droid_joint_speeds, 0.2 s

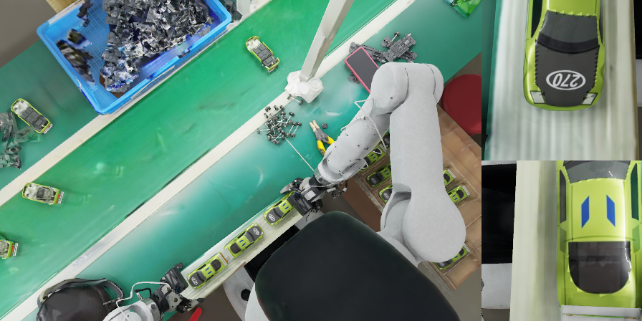R joints -164 52 94 -116 -34 3 -28, 156 -140 22, -9 75 -65, 99 0 -14, 115. L joints 6 -18 49 -96 67 -32 31, 184 263 25, -12 -75 -64, -98 1 18, 115. Camera 244 13 1168, 12 -10 -99, -64 -77 0

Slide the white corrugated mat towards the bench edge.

[0.00, 0.00, 0.00, 0.00, 0.00, 0.01, 0.00, 0.07, 0.02, 0.06, 0.02, -0.04, 0.00, 0.03, 0.00, 0.07]
